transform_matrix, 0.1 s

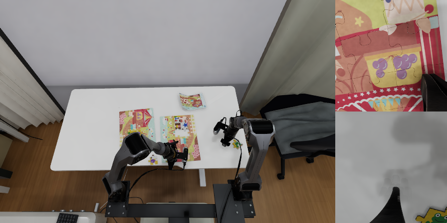R 286 -306 34, -5 -1 -100, 81 -58 -3, 68. L 179 18 15, 10 -17 -98, -98 12 -13, 0. Camera -142 33 1144, 50 2 -87, -1 -100 -2
right matrix: 0.579 0.814 -0.049 0.286 0.815 -0.580 -0.010 -0.306 -0.037 -0.034 -0.999 0.034; gripper: 0.068
left matrix: -0.144 -0.984 0.104 0.179 -0.978 0.125 -0.168 0.018 0.152 -0.126 -0.980 0.015; gripper: 0.000

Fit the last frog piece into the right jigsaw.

right matrix: 0.690 0.724 -0.007 0.283 0.724 -0.690 -0.007 -0.343 -0.010 -0.001 -1.000 0.040; gripper: 0.069
left matrix: -0.146 -0.985 0.087 0.174 -0.981 0.133 -0.142 0.024 0.129 -0.106 -0.986 0.002
